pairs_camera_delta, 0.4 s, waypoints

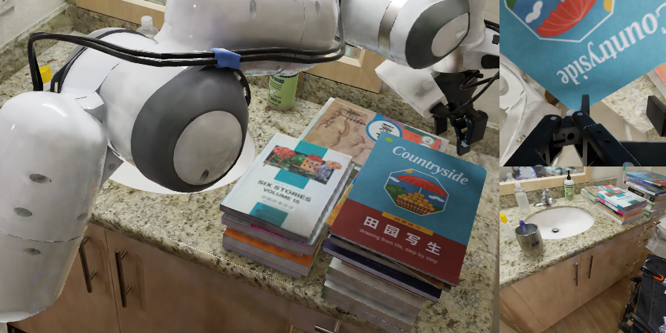R 345 -46 937, 23 70 67, -34 -59 73, 60. Camera 813, 8 -72 -68

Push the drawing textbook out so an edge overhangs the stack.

position x=+7 y=+14 z=+12 rotation rx=+2.0 ry=+1.1 rz=+0.5
